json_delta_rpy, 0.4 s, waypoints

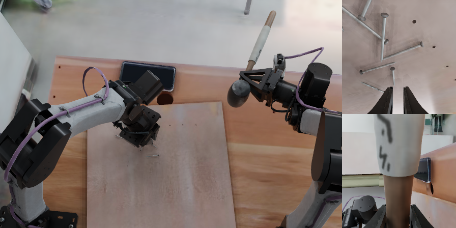R 414 -186 135, 39 91 -16, -4 -16 -99, 21. L 248 48 41, -14 -30 -94, 87 -50 3, 10. Camera -41 -34 1064, 34 3 -94, 9 -100 0

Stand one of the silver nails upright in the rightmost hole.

{"right": {"rotation": {"roll": 0.0, "pitch": 0.0, "yaw": 0.1}, "grip": 0.00}, "left": {"position": {"x": -7.4, "y": 3.0, "z": -24.0}, "rotation": {"roll": 2.6, "pitch": 3.5, "yaw": -0.2}}}
